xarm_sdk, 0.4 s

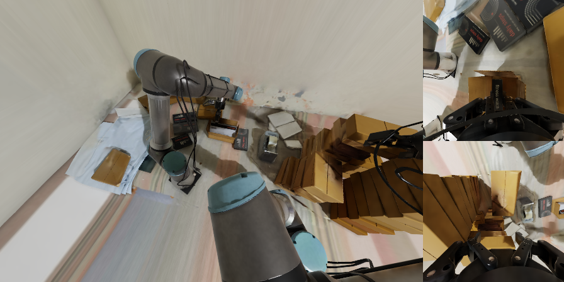R 381 -367 414, 48 1 -88, -2 100 0, 87. L 453 335 96, -49 -13 -86, 81 32 -50, 24. Camera -124 2 760, 50 33 -80, 55 -84 0
right.set_servo_cartesian([380.6, -366.5, 413.9, 179.9, 28.4, -178.7])
right.set_gripper_position(844)
left.set_servo_cartesian([453.3, 335.1, 95.6, -149.9, -3.0, 109.7])
left.set_gripper_position(229)

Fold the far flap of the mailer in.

left.set_servo_cartesian([458.0, 336.5, 93.6, -150.1, -3.0, 109.7])
left.set_gripper_position(2)
